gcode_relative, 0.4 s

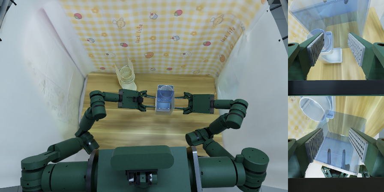R 352 -192 317, 28 64 -71, -95 8 -30, 47. L 363 -61 313, 10 -77 -63, -97 8 -24, 45. Camera 30 -4 1302, 35 -1 -94, -3 -100 0

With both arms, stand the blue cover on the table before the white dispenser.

T1 G91 G1 X-15.6 Y4.4 Z-11.5 A0.0 B0.0 C0.0 S48.1
T2 G91 G1 X-15.5 Y4.2 Z-10.7 A0.0 B0.0 C0.0 S44.9
